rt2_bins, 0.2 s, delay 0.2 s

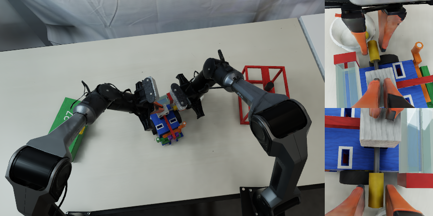R 344 -79 76, -6 46 -88, 95 30 9, 14. L 323 -7 118, 6 -69 -72, -99 -10 1, 0. Camera 9 -5 867, 39 -1 -92, -12 -99 -4

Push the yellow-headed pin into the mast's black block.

0 131 130 130 128 128 128 255 128 128 128 128 128 128 255
